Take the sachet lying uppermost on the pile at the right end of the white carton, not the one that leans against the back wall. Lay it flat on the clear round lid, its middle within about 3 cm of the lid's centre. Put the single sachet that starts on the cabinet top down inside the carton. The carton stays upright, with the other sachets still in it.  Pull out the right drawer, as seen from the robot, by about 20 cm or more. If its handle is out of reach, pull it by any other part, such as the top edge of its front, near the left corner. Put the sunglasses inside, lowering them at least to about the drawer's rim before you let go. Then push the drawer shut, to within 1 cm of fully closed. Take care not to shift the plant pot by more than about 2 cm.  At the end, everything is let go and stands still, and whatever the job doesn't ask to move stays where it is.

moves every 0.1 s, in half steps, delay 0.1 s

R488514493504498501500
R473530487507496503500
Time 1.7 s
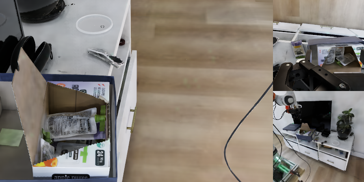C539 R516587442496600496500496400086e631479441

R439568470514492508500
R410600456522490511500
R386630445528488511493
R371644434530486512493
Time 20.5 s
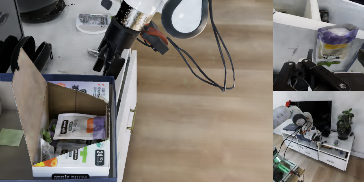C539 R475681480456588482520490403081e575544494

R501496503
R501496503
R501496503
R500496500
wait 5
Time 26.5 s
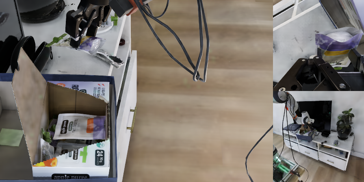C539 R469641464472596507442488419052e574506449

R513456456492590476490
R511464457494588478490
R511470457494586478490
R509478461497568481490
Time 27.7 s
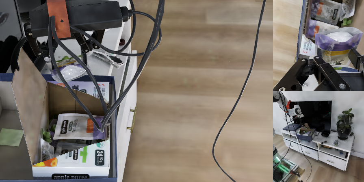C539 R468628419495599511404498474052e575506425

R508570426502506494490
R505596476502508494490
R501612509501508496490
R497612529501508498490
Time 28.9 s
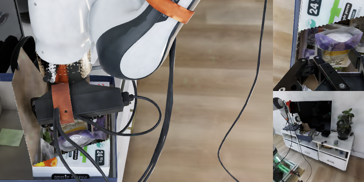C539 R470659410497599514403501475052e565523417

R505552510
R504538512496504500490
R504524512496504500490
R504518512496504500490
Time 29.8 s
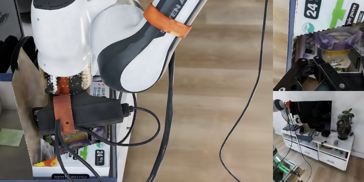C539 R469664410497599513403500475052e563527417

R509512506
R508510501
R509506499
R509504499
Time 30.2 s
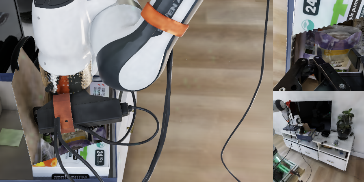C539 R469666411497599512403500477052e562528418

R507502498
R506500500
R506498500
R506498500
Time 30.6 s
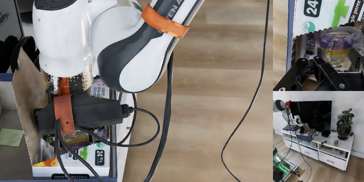C539 R470666411497599512403500476052e562528418

R504496501
R504496501
R502494501
R502494501
R502494501500500500514
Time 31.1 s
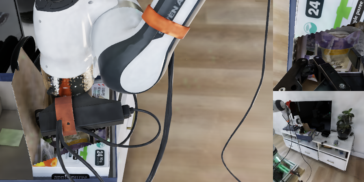C539 R470667411498599512403500476052e562528418

R502494501500500500513
R500494500500502500513
R497492501500502500507
R494490500
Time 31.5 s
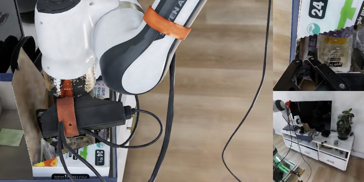C539 R471667411498599512403501476065e562528418

R494490500
R494490500
R496492500
R497496501
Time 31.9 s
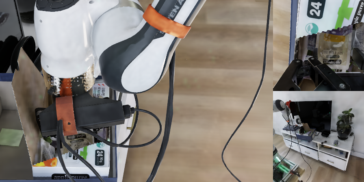C539 R471666411498599512403500477065e563528418

hold
hold
R502482501
R502462501
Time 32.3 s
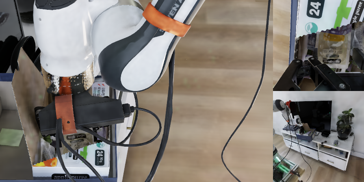C539 R471666411498599512403501477065e563527418

R509426504
R518398509
R537400538499504504500
R554414564497508507500
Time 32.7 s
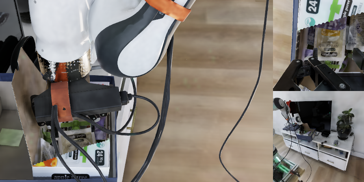C539 R470657411497599511402500478065e565522419

R579448611494514510492
R593474642492520514492
R604492663487524516490
R607496671486526518500
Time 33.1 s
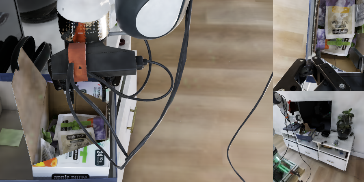C539 R478649426494599511401496486057e572510425

R605496670486524520490
R602494667486524520495
R594512659485524522490
R586530654485524522495
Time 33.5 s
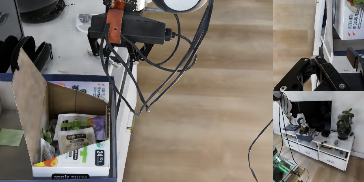C539 R492651454488599507401488502047e576503437

R571566642489516517495
R556594636495508513500
R534628616498502510500
R516658601499498508500
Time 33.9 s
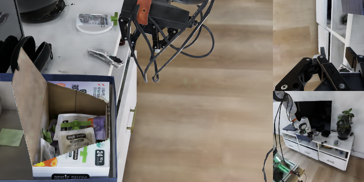C539 R504659476483598503402482513041e576505453

R499680585500498506500
R484694580500498506500
R468702571502498507500
R457708565502496507500
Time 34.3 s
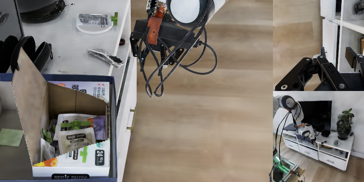C539 R509682489483599502402483514041e568522467

R442708548503496508500
R432708538503496510500
R425690526503496510500
R425672522503496510500
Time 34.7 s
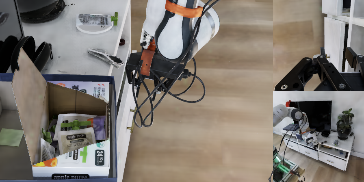C539 R505708494483599501402483514041e561547473

R425650520503496508500
R424634519502496505500
R426618518502496505500
R434608521505496504500
